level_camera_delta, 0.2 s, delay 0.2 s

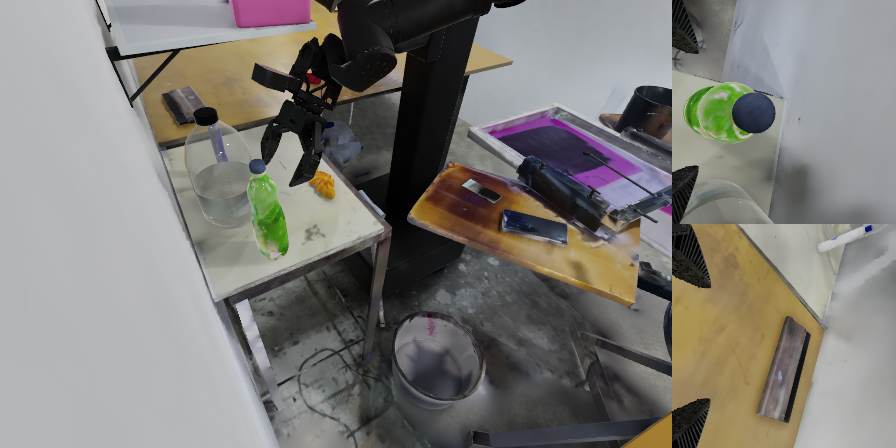R -342 405 1524, -42 58 -70, -85 2 53, 95. L -127 445 555, -43 82 -37, -64 1 77, 95. Camera 645, 0 71 70, 100 0 0

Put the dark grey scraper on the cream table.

L600487541506490495500
